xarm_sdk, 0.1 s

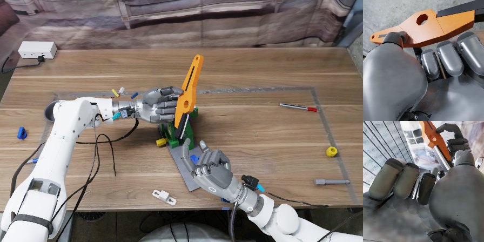R 422 -24 215, 97 19 14, 23 -71 -66, 44, tips -46 -134 237, -44 -190 237, -14 -141 137, 7 -140 130, 21 -146 122. L 543 7 280, -35 -68 64, 9 -70 -70, 13, tips -55 158 216, -56 179 216, -25 149 131, -6 151 126, 10 156 118. Camera 37 28 877, 57 -1 -82, -3 -100 0
right.set_servo_cartesian([421.8, -23.8, 215.4, -77.8, -47.5, -88.3])
right.set_gripper_position(395)
right.move_thumb(-46.4, -134.4, 237.0)
right.move_index(-43.9, -190.3, 237.2)
right.move_middle(-13.6, -141.1, 136.8)
right.move_ring(7.0, -139.8, 130.2)
right.move_little(20.8, -146.3, 122.0)
left.set_servo_cartesian([542.6, 6.5, 280.2, -47.8, 18.2, 168.4])
left.set_gripper_position(119)
left.move_thumb(-55.2, 158.3, 216.1)
left.move_index(-55.8, 179.1, 216.2)
left.move_middle(-24.9, 149.4, 130.6)
left.move_ring(-5.8, 150.9, 125.7)
left.move_little(10.2, 155.9, 118.1)

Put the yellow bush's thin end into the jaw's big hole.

right.set_servo_cartesian([414.5, -52.1, 207.2, -85.6, -42.8, -85.2])
right.set_gripper_position(419)
right.move_thumb(-46.3, -134.6, 237.0)
right.move_index(-43.8, -190.0, 237.2)
right.move_middle(-13.6, -141.1, 136.7)
right.move_ring(7.0, -139.8, 130.1)
left.set_servo_cartesian([542.6, 6.5, 280.0, -47.7, 18.3, 168.5])
left.set_gripper_position(0)
left.move_thumb(-55.5, 158.0, 216.3)
left.move_index(-56.0, 179.6, 216.4)
